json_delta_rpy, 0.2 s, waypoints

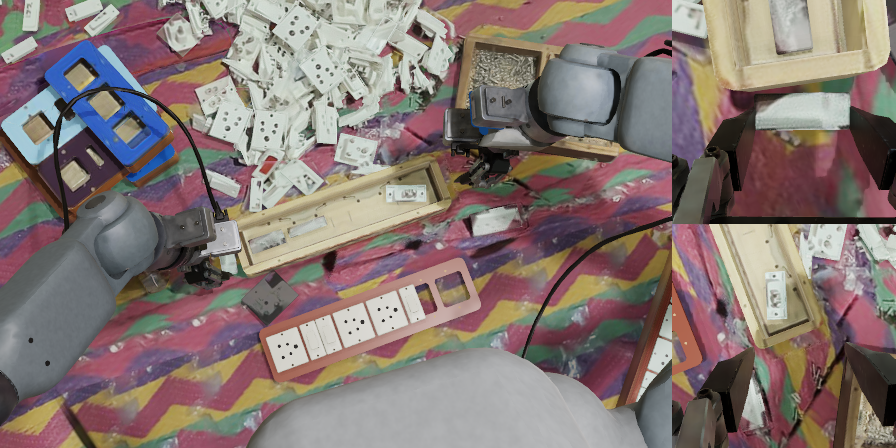R 383 -226 143, 9 33 -94, 97 -26 0, 61. L 364 118 14, -2 -34 -94, -100 7 0, 57. Camera 100 25 1450, 18 -5 -98, -27 -96 0

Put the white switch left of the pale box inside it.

{"right": {"position": {"x": 0.2, "y": -0.4, "z": 0.0}, "rotation": {"roll": 0.3, "pitch": 0.1, "yaw": -0.1}}, "left": {"position": {"x": -0.7, "y": 0.3, "z": 12.4}, "rotation": {"roll": -0.1, "pitch": -0.3, "yaw": 0.7}, "grip": 0.16}}
